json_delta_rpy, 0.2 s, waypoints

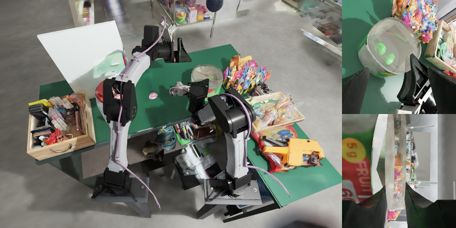R 491 -141 126, 98 -17 -9, 9 -2 100, 20. L 536 -23 234, 43 -84 -33, -63 -54 56, 86. Camera -169 15 834, 55 2 -84, 2 -100 -1

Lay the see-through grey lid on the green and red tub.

{"right": {"position": {"x": 0.8, "y": 0.3, "z": 3.0}, "grip": 0.40}, "left": {"position": {"x": 0.0, "y": 0.0, "z": 0.1}, "grip": 1.00}}
